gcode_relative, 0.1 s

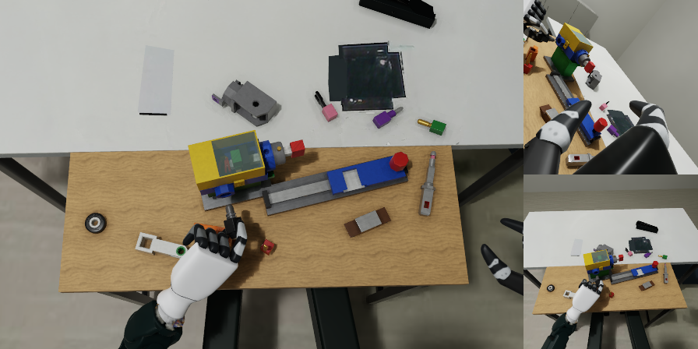R 335 -299 228, 56 82 -5, 67 -42 61, 39, tips 9 67 189, 25 125 187, 7 87 132, -14 98 127, -34 112 121. L 368 87 108, 84 -47 -28, 5 -45 89, 30, tips 11 100 183, 1 137 195, 15 94 146, 37 102 140, 57 114 131. Camera 180 39 1017, 29 0 -96, 1 -100 0

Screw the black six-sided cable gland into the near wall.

T1 G91 G1 X0.0 Y0.0 Z0.0 A0.0 B0.0 C0.0 S45.5
T2 G91 G1 X2.3 Y0.1 Z0.8 A-0.4 B-0.4 C-0.3 S0.0
